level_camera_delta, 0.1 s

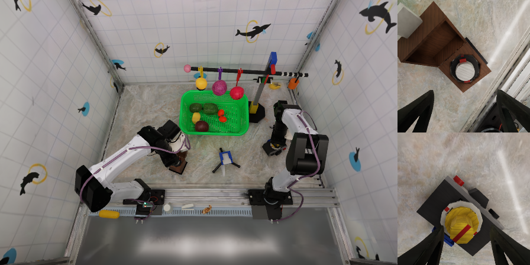R 373 865 429, 19 98 -9, -39 -1 -92, 47. L -153 812 334, 15 99 7, 44 0 -90, 65. Camera 945, -3 87 50, 100 4 0

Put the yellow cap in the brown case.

R502513503501497500499 L500500500500500500499
